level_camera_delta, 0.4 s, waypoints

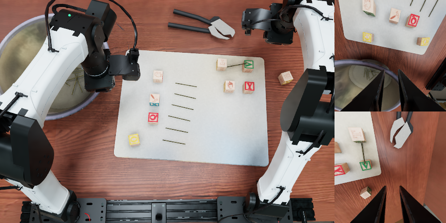R 306 722 475, 4 95 32, 11 -32 94, 25. L -158 708 304, 2 100 -4, 15 -4 -99, 27. Camera 856, 1 95 31, 100 -1 0

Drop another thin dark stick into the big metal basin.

R500500500500500500501 L625539413504526503501
